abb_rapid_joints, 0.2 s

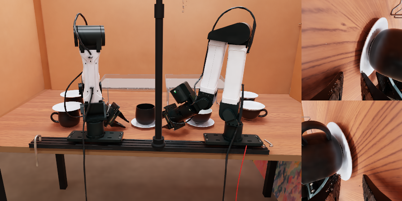R joints 68 88 6 45 15 102, 150 5 35, 53 62 -58, -39 -43 -81, 27. L joints 19 75 9 -17 51 -10, 164 167 25, 33 -71 -62, 29 -55 78, 26. Camera -806 8 443, 95 5 -31, 5 -100 0
T_ROB_R: MoveAbsJ [68.5,88.3,5.7,45.5,14.5,101.7], vmax, fine, tool0;
T_ROB_R: g_MoveTo 27.0;
T_ROB_L: MoveAbsJ [19.0,75.4,9.2,-17.5,51.1,-10.5], vmax, fine, tool0;
T_ROB_L: g_MoveTo 26.2;

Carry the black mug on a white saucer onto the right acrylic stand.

T_ROB_R: MoveAbsJ [68.3,89.3,4.7,46.2,13.2,100.5], vmax, fine, tool0;
T_ROB_R: g_MoveTo 26.0;
T_ROB_L: MoveAbsJ [19.6,75.5,9.5,-17.6,53.4,-9.1], vmax, fine, tool0;
T_ROB_L: g_MoveTo 25.2;
